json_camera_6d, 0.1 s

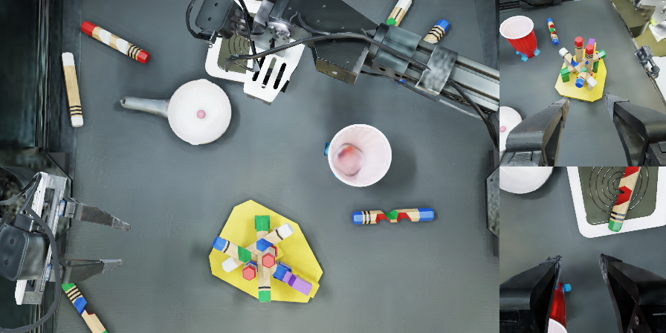R 42 -151 730, -3 7 100, 37 -92 8, 38. L -171 102 609, 86 20 47, -19 98 -6, 35. Camera 863, -6 -7 -100
{"right": {"position": [0.042, -0.151, 0.730], "rotation": [-0.927, -0.376, 0.002, 0.375, -0.924, 0.078], "gripper": 0.038}, "left": {"position": [-0.171, 0.102, 0.609], "rotation": [0.472, 0.040, -0.881, -0.191, 0.980, -0.058], "gripper": 0.035}}

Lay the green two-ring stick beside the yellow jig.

{"right": {"position": [0.049, -0.185, 0.751], "rotation": [-0.884, -0.465, 0.051, 0.467, -0.883, 0.047], "gripper": 0.038}, "left": {"position": [-0.171, 0.102, 0.610], "rotation": [0.473, 0.039, -0.880, -0.191, 0.980, -0.059], "gripper": 0.036}}
